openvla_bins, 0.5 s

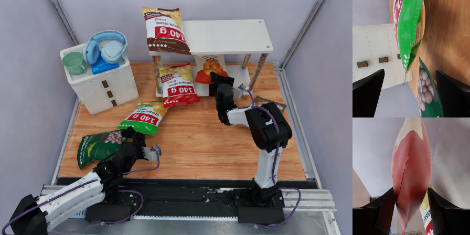R 174 -192 1027, 6 -78 62, 1 62 78, 50. L -188 81 936, 23 -56 79, 8 82 56, 83. Camera 953, -2 -51 -86

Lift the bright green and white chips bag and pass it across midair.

128 140 154 132 131 134 139 138 105 160 127 132 128 255
